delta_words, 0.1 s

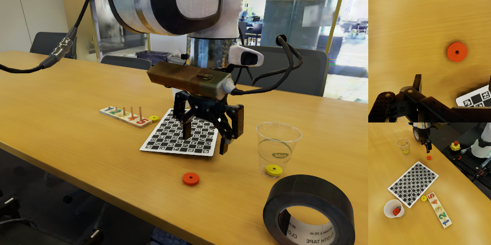R 44 262 429, -2 100 -2, -79 0 61, 88. Camera 352, 0 43 90, 100 -1 0

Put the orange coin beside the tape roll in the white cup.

R left 24 down 29 near 3 tipaway 1 tipright 1
